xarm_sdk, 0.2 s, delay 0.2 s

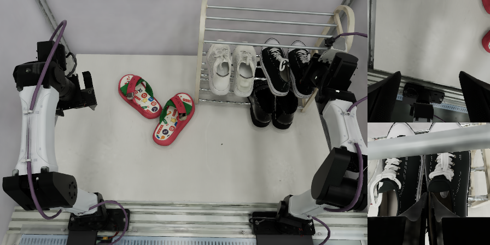R 459 -374 266, 93 6 -36, -2 -98 -20, 4. L 278 357 281, 41 12 -90, 27 -96 -1, 86. Camera -170 26 975, 50 1 -86, 2 -100 0
right.set_servo_cartesian([459.4, -374.2, 265.9, -150.9, -65.4, -28.0])
right.set_gripper_position(36)
left.set_servo_cartesian([278.4, 357.0, 281.2, -179.7, -25.2, 15.4])
left.set_gripper_position(843)

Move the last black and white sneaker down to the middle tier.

right.set_servo_cartesian([463.3, -375.6, 266.7, -150.4, -66.2, -28.7])
right.set_gripper_position(0)
left.set_servo_cartesian([278.3, 356.8, 281.0, -179.7, -25.2, 15.3])
left.set_gripper_position(850)
